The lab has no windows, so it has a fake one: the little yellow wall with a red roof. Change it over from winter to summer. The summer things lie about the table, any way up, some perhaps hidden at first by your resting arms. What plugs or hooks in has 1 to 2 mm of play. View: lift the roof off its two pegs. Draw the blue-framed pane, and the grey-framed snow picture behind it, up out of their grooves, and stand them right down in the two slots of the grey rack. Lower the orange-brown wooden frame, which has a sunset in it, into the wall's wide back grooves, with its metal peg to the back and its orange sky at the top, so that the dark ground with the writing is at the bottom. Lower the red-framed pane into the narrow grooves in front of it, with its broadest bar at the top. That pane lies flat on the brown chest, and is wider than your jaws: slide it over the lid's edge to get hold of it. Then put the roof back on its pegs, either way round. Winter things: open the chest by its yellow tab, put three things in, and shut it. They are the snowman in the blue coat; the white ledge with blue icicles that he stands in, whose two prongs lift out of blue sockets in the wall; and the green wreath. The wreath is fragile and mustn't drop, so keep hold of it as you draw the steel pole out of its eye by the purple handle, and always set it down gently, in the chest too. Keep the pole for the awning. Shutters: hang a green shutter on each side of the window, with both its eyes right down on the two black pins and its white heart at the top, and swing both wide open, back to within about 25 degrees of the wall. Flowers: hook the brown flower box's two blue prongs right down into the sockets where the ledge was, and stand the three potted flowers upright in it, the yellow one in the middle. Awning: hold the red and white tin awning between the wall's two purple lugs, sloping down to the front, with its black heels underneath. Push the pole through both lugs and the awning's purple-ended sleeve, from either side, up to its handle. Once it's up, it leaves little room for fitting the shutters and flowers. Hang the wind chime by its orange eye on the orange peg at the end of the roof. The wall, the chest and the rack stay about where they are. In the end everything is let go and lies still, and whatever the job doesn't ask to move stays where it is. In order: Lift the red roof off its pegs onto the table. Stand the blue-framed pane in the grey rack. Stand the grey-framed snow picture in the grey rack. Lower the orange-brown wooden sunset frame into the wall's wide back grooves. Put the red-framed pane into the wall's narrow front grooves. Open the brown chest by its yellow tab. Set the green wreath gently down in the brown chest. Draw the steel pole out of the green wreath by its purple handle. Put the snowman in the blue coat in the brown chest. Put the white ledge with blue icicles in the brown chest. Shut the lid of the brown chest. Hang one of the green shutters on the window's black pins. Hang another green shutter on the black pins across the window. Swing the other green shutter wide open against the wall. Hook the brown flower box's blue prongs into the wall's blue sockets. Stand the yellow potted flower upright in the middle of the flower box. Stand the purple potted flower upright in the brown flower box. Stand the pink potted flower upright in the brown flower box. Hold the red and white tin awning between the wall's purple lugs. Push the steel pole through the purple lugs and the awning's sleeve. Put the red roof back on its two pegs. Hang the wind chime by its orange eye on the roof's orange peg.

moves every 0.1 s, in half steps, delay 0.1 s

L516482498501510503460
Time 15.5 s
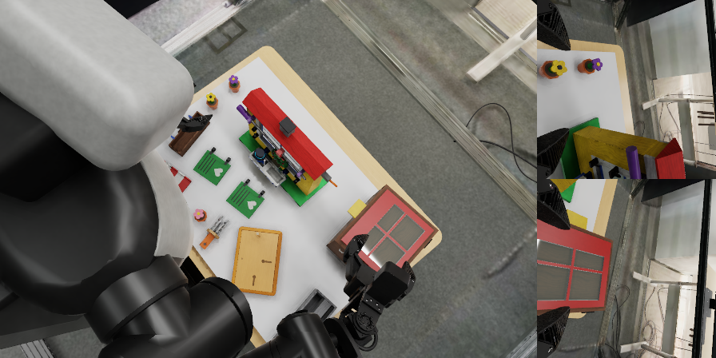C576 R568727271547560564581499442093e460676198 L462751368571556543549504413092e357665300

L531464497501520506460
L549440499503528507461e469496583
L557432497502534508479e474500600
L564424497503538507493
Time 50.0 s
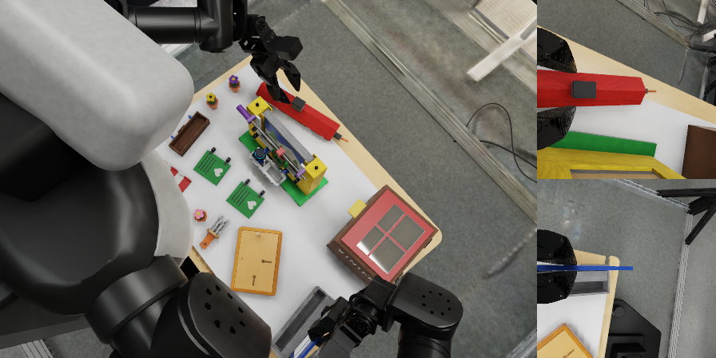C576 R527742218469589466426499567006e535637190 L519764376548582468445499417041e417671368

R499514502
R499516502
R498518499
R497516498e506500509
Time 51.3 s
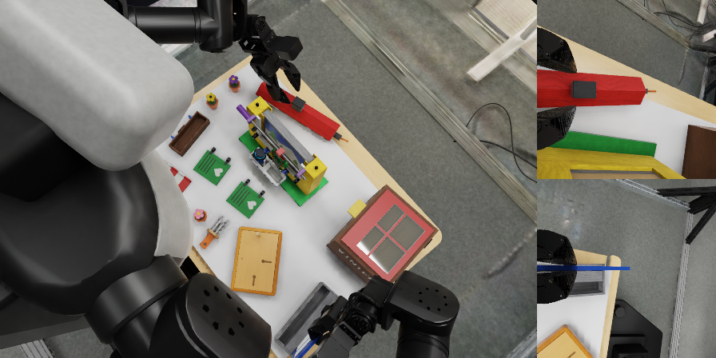C576 R527743218468588466426500567006e536637191 L519764376548582468445499417041e417671368

R502480501
R502482501
R502482501
R503480502
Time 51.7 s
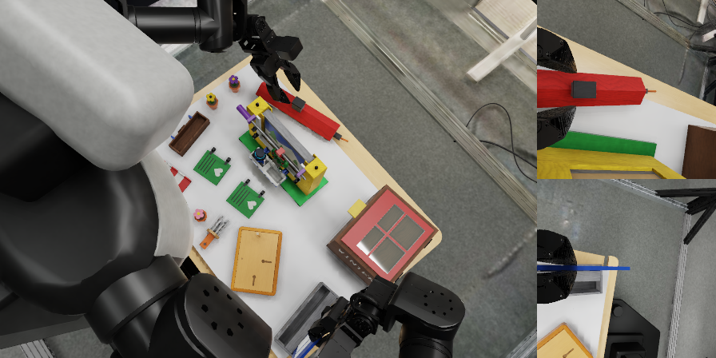C576 R527739218468588466426500567006e536635190 L519764376548582468445499417041e417671368

R503480502
R503488502
R502496501
hold
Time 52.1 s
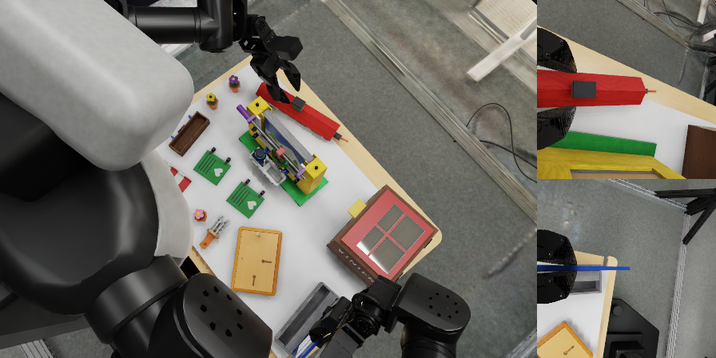C576 R527737219468588466426500567006e536633189 L519764376548582468445499417041e417671368

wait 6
R500500500500498500495
R498502499
R498504499
R497504501
R497506501
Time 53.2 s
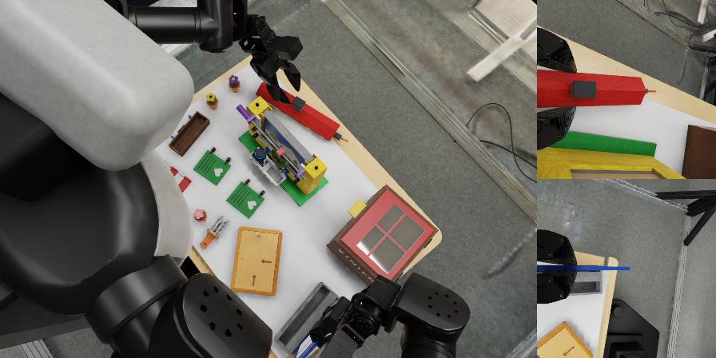C576 R528737219469589466425500566006e536633189 L519764376548582468445499417041e417671368

R497506501
R497506501
R496506499
R497506498
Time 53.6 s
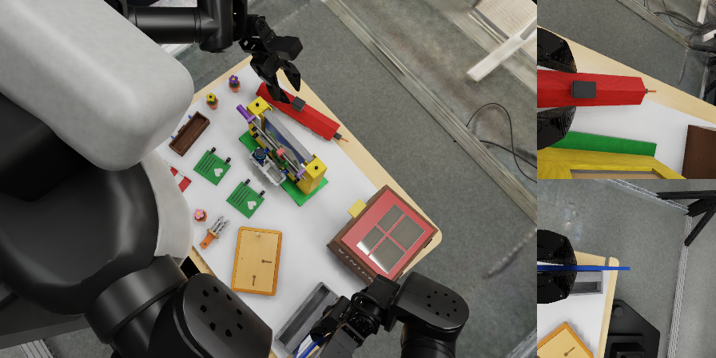C576 R528738219470589466425500566006e536634189 L519764376548582468445499417041e417671368

R497508498
R497508498
R496506499
R494510498
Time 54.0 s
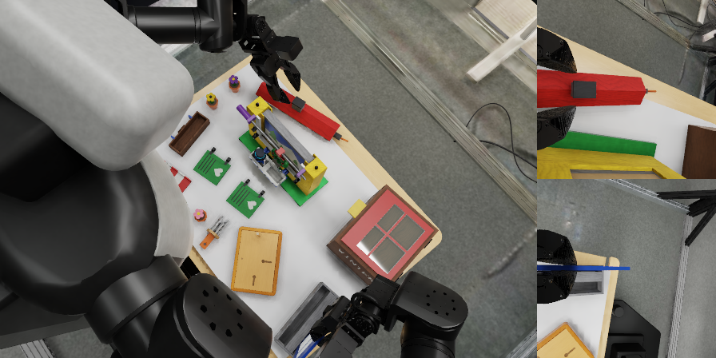C576 R528739219469589466425500566006e536635190 L519764376548582468445499417041e417671368

R495516497
R496514499
R496514499e506500509
R497516498e506500509
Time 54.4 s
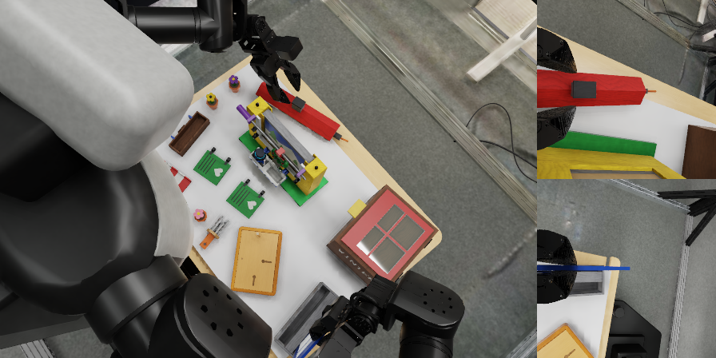C576 R527741219469589466425500567006e536636191 L519764376548582468445499417041e417671368

R500512500
R499512502
R499514502
R497514501
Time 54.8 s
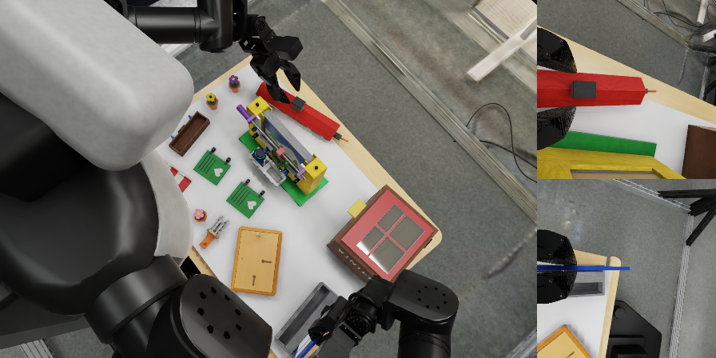C576 R528744219470589466425500566006e536636192 L519764376548582468445499417041e417671368

R496516499
R494516498
R496516499
R500500500
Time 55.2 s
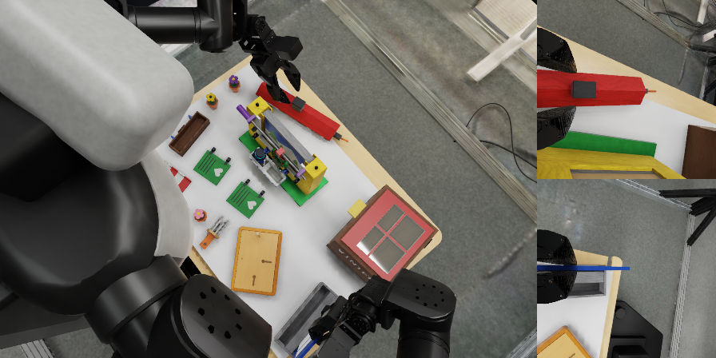C576 R528745219469589466425499566006e537637192 L519764376548582468445499417041e417671368

R500500500
hold
hold
hold
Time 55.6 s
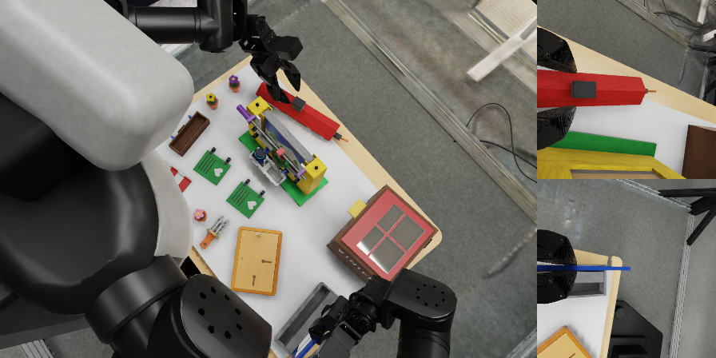C576 R528745219469589466425500566006e537637193 L519764376548582468445499417041e417671368

R500504500
R500506500
R498506499
R500500500
hold
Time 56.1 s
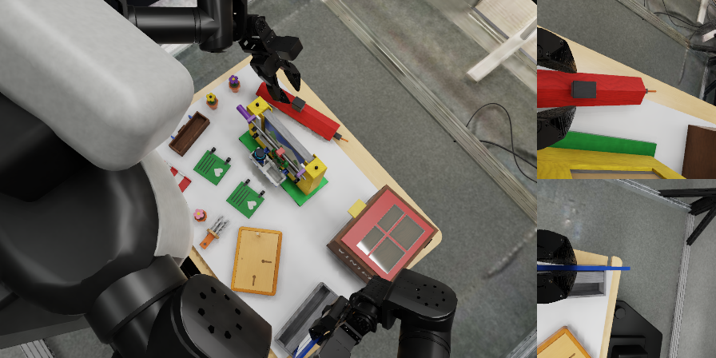C576 R528745219469589466425499566006e537637192 L519764376548582468445499417041e417671368

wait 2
R500492500
R500484500
R500478500
R500478500
R502478501
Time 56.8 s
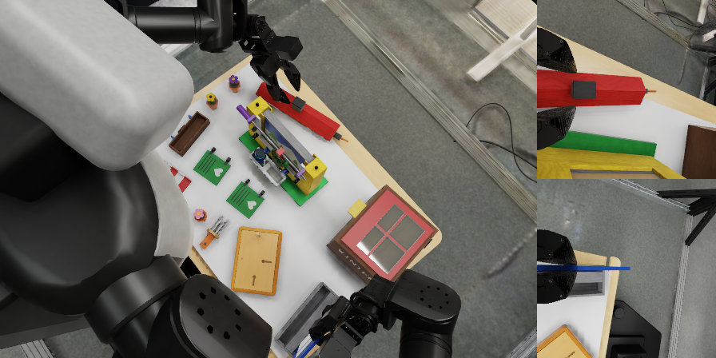C576 R528742219469589465425500566006e537635191 L519764376548582468445499417041e417671368

R502478501
R500478500
R500480500
R500488500
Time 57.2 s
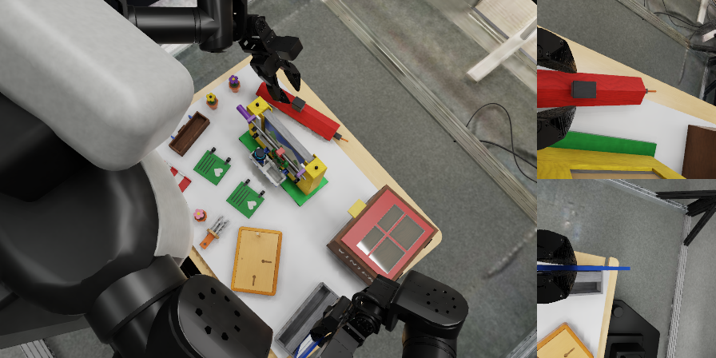C576 R528738219469589465425500567006e537633190 L519764376548582468445499417041e417671368

R500494500
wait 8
R498502499
R494506498
R494506498
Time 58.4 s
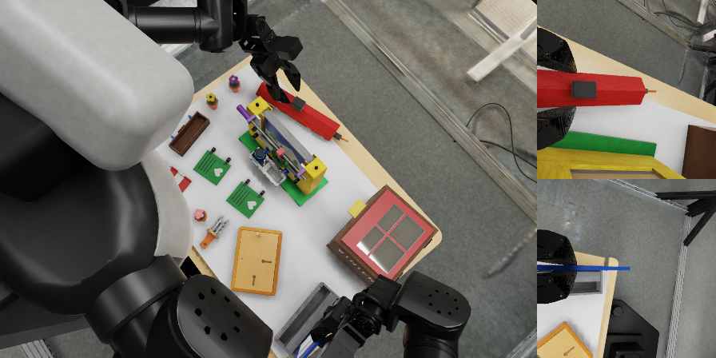C576 R528737219469589466425500566006e536632190 L519764376548582468445499417041e417671368

R494506498
R495506497
R495508497
R496508499
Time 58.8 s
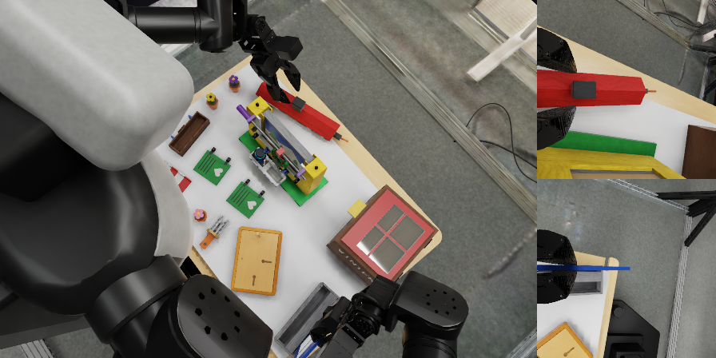C576 R528738218469589466425500566006e536633190 L519764376548582468445499417041e417671368

R496508499
R496508499
R496508499
R496508499
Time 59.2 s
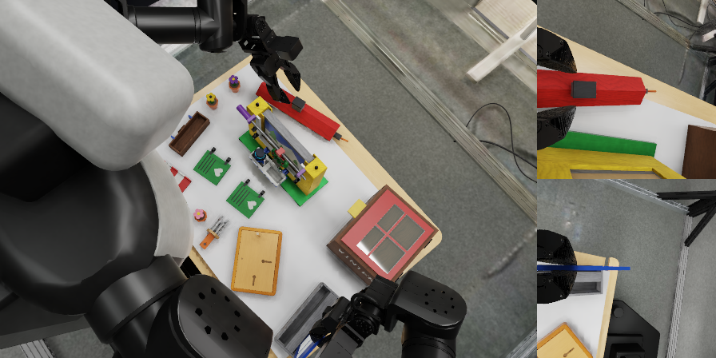C576 R528739219469589466425500566006e536633190 L519764376548582468445499417041e417671368

R496508499
R496512499
R496516499
R496514499
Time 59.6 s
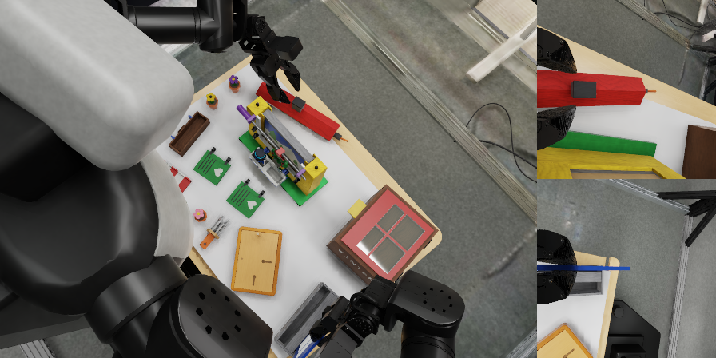C576 R528740219470589466425500566006e536634190 L519764376548582468445499417041e417671368

R496514499
R496516499
R496516499
R496516499e507502512
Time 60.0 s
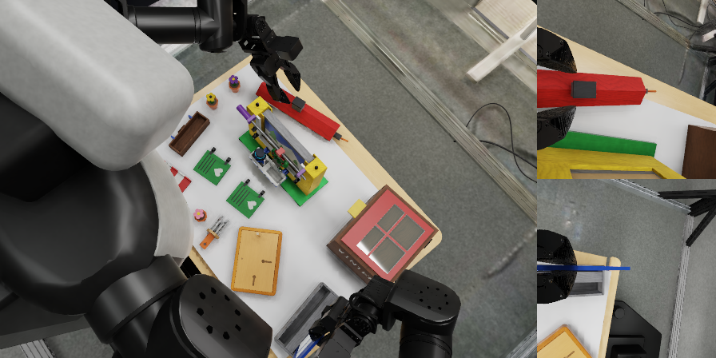C576 R528743219470589466425500566006e537635191 L519764376548582468445499417041e417671368

R496516499e507502512
R500514500
R501516503
R499516502
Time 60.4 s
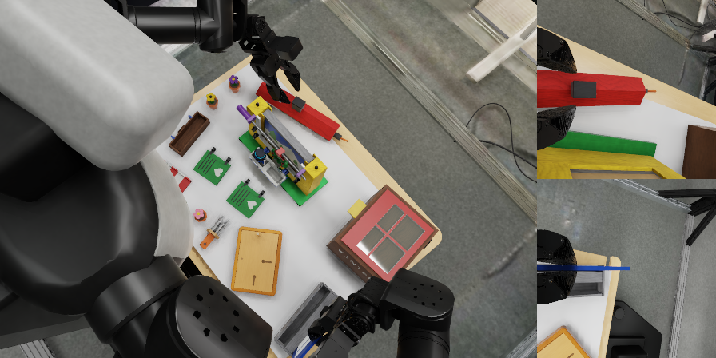C576 R528745218469589466425500566006e537636192 L519764376548582468445499417041e417671368

R500500500
R500500500
hold
hold
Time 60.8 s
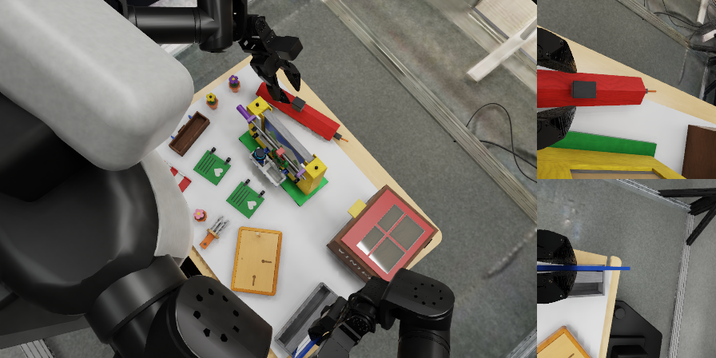C576 R528745218469589466425499566006e537636193 L519764376548582468445499417041e417671368

hold
R500504500
R500504500
R500506500
R500506500
R500500500
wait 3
R500492500
R500484500
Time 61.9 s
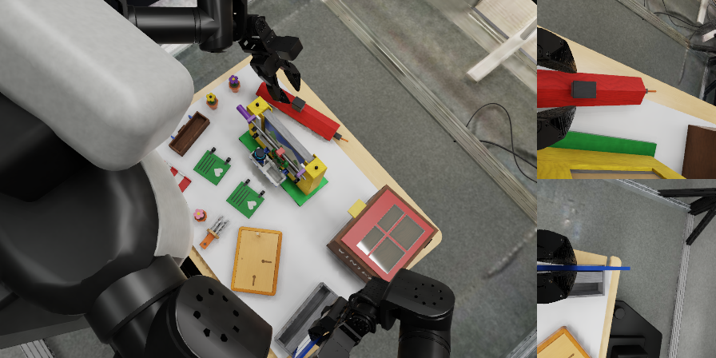C576 R528745218469589465425500566006e537635192 L519764376548582468445499417041e417671368

R500480500
R500480500
R500480500
R500480500
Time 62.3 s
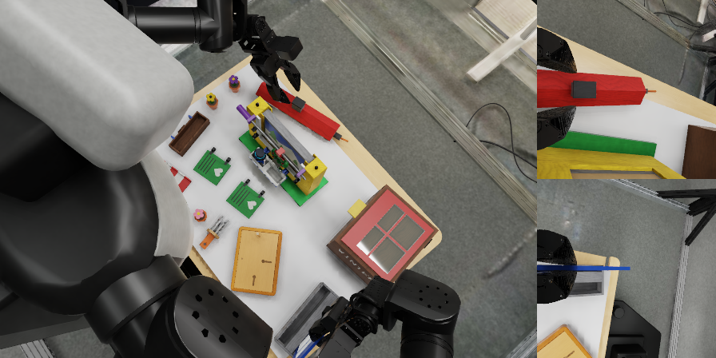C576 R528741218469589466425500567006e537633191 L519764376548582468445499417041e417671368

R500480500
R500480500
R500488500
R498496499
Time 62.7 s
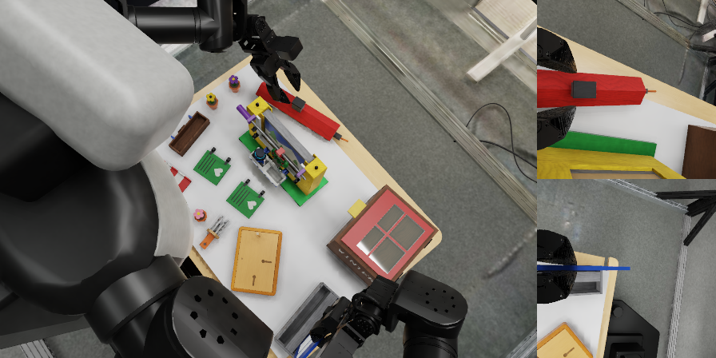C576 R528738218469589466425500567006e537632190 L519764376548582468445499417041e417671368

hold
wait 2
R503498502497500505495
R506498506492500509495
R510502514490500508495
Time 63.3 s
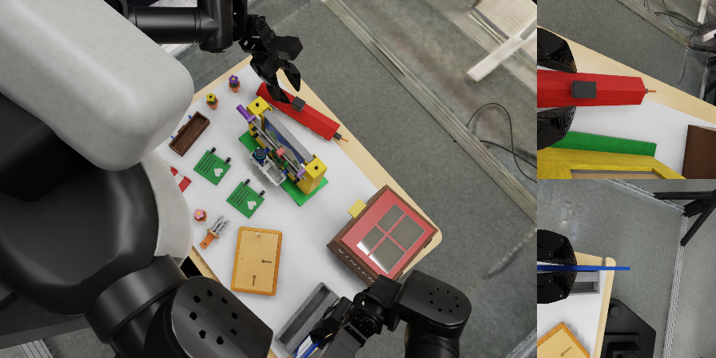C576 R528737219466586463425499566006e538633193 L519764376548582468445499417041e417671368

R510504514490500508495
R508504513490500508495
R508504510490500508495
R507504507489500509495
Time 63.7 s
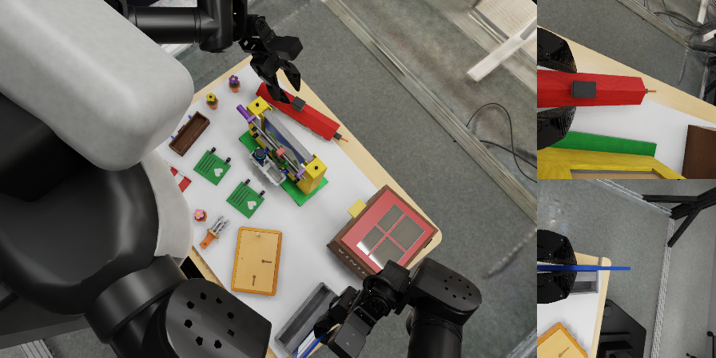C576 R529737221461581457425500566006e541638201 L519764376548582468445499417041e417671368

R507504507489500509495
R506504506491500506495
R505504503492500504495
R503504499495500504495
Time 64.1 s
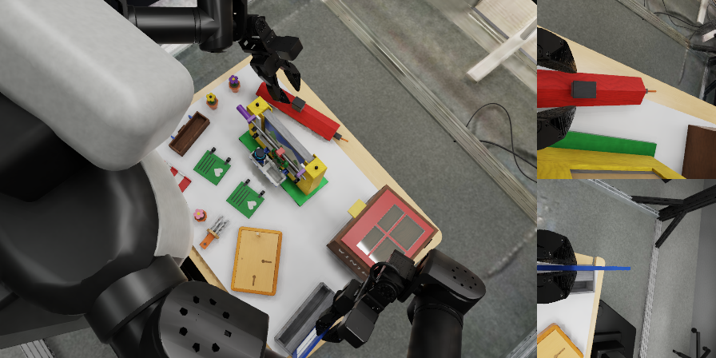C576 R530738222457576451425500566006e543641208 L519764376548582468445499417041e417671368

R501502498e506496513
R497500498e507490504
R497500498
hold
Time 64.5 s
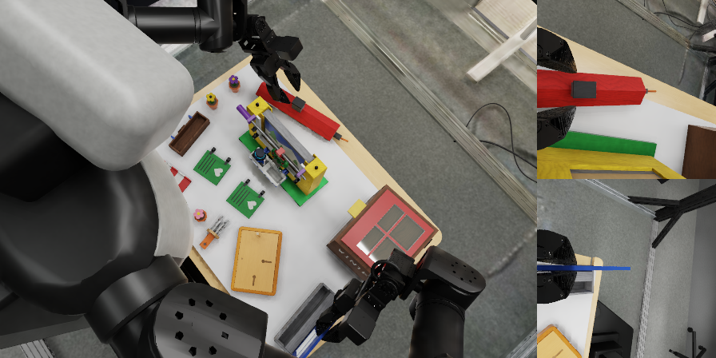C576 R530738221456575451425500566006e544641211 L519764376548582468445499417041e417671368

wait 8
R502502501
R503502502498500503495
R504504505
R506506506496500502495
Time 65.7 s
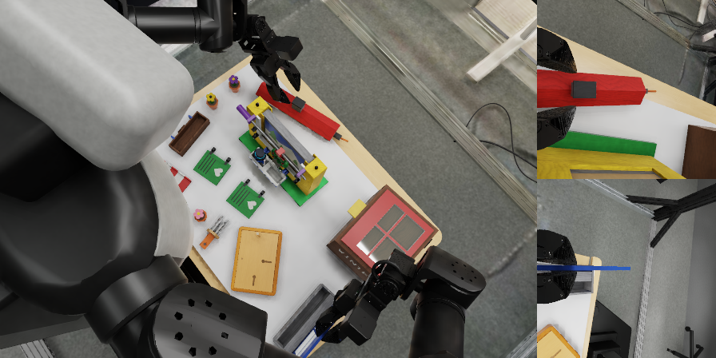C576 R530739221455574450425499566006e544642212 L519764376548582468445499417041e417671368

R506504506
R506504506497500501495
R507504507496502502495
R507504507
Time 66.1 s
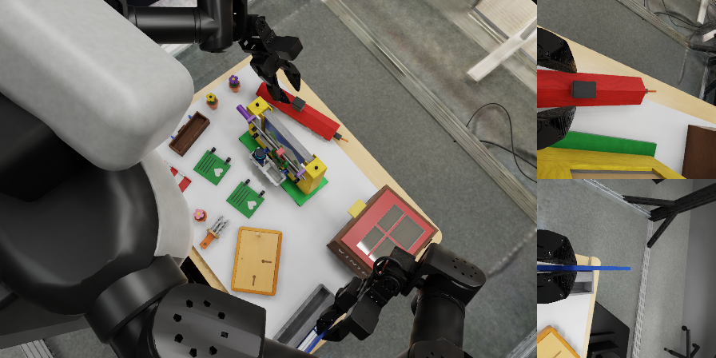C576 R530740222453572448426500567006e544643216 L519764376548582468445499417041e417671368

R506504506
R506506506499500502495e505500525
R504506505e504502527
R507506504
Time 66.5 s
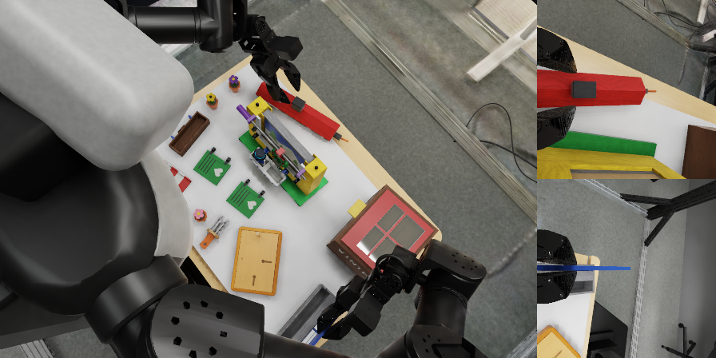C576 R531741222452570448426500567006e545644220 L519764376548582468445499417041e417671368

R503508502
R502512504
R502514504
R504512505
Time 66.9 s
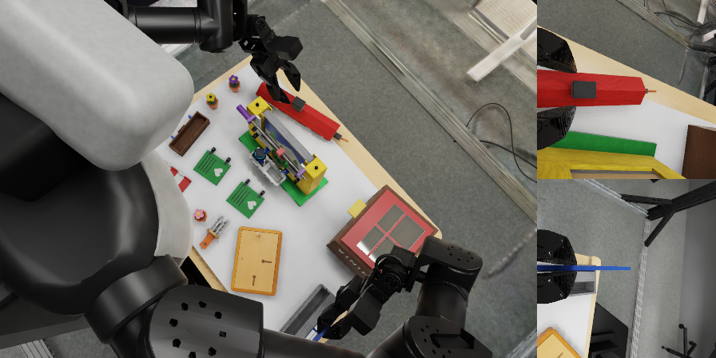C576 R531743222452570448426500567006e545645223 L519764376548582468445499417041e417671368

R504510505
R504512505
R504512505
R504510505
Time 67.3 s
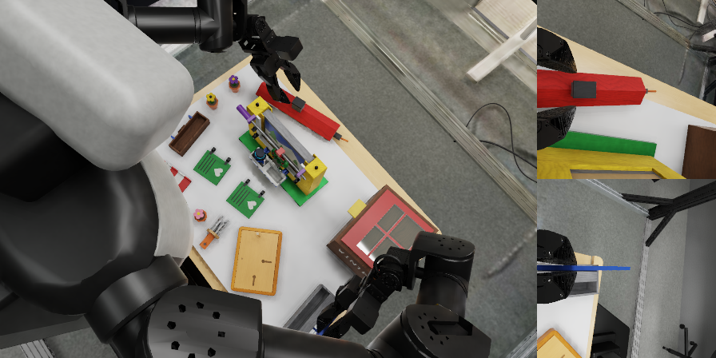C576 R531746222452570448426500567006e545645225 L519764376548582468445499417041e417671368

R502510501
R498512499
R496508499e504494512
R492506494e506490509
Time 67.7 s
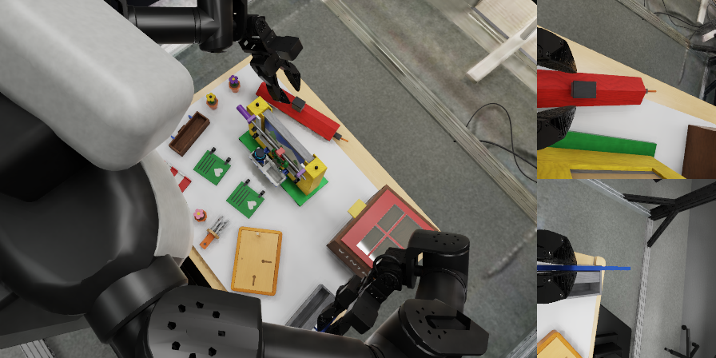C576 R530748222452571448427500568006e545645227 L519764376548582468445499417041e417671368

R497500493
R496502495
R494502491
R492504490
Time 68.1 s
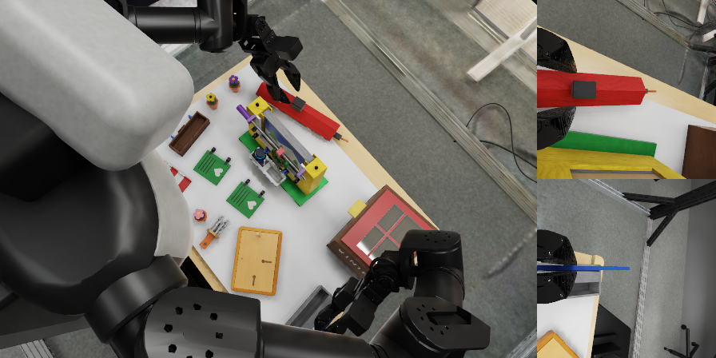C576 R530748221452571448426500567006e546644227 L519764376548582468445499417041e417671368

R492502490e506488506
R489504491e506486509
R495500489
R499500494
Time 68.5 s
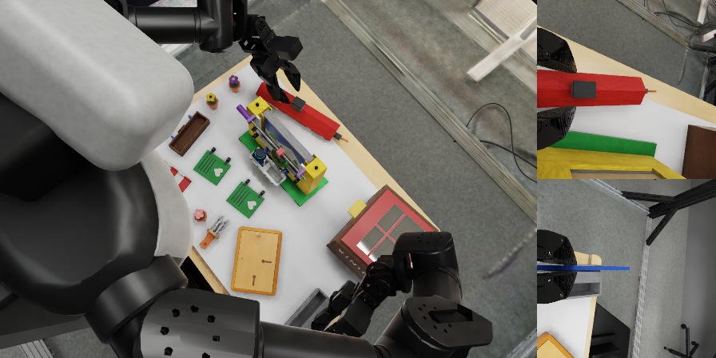C576 R528749219452571448426500567006e546642226 L519764376548582468445499417041e417671368

R499502497
R500506500
R502508501e503496521
R501508503e503496524
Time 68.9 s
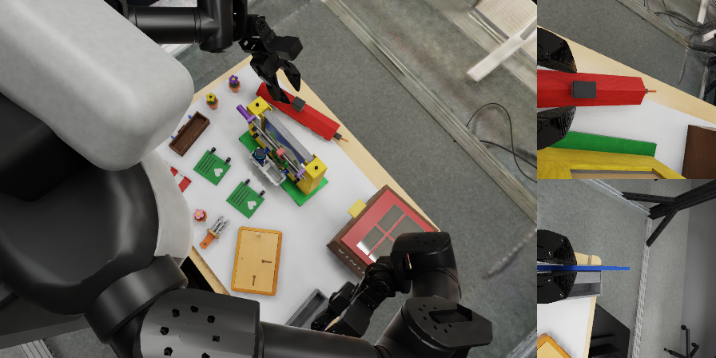C576 R527750219451570448427499568006e547642227 L519764376548582468445499417041e417671368

R506504502
R500500500
hold
hold
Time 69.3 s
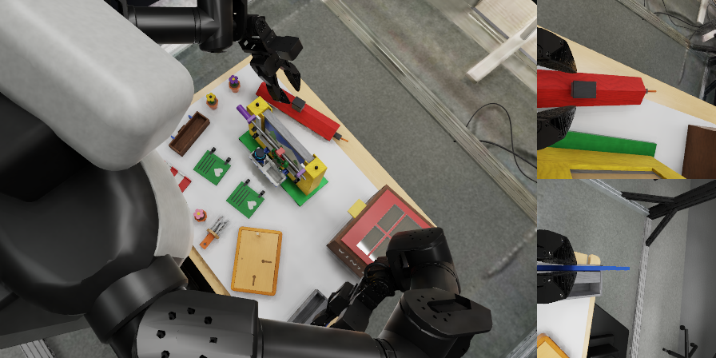C576 R527750219452570448426500567006e547641228 L519764376548582468445499417041e417671368

hold
hold
R502500501500500500514
R502500501499500502514
R502500501499500502512
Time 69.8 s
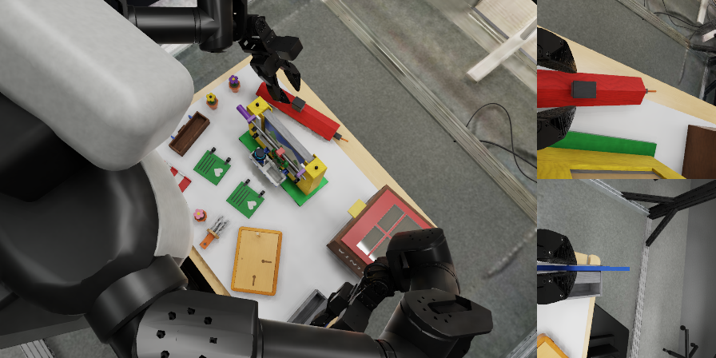C576 R528750218452570447426500567014e547641228 L519764376548582468445499417041e417671368

R499502502500500500505
R496502499
R496502499
hold
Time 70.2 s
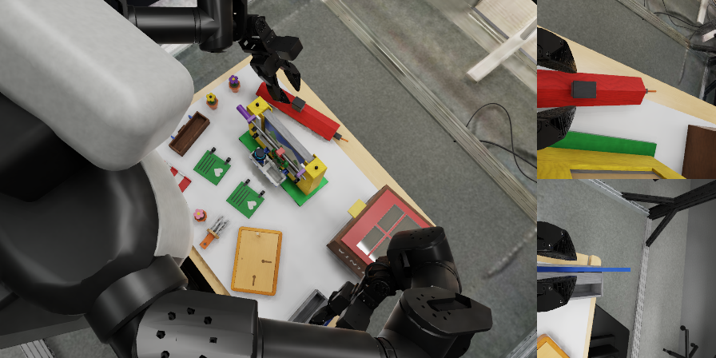C576 R528750219452570447426500567019e547641229 L519764376548582468445499417041e417671368

hold
hold
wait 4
R510480514
R523462527
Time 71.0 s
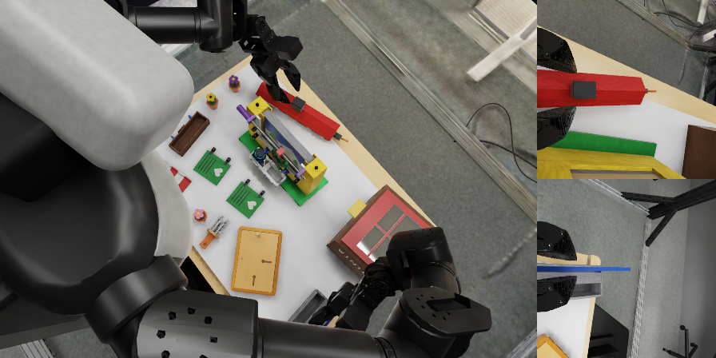C576 R527749219451569447426499567019e547640229 L519764376548582468445499417041e417671368

R531462540504496498518
R525468545507492497518
R507476558513484499513
R497484570517478499505e512462525
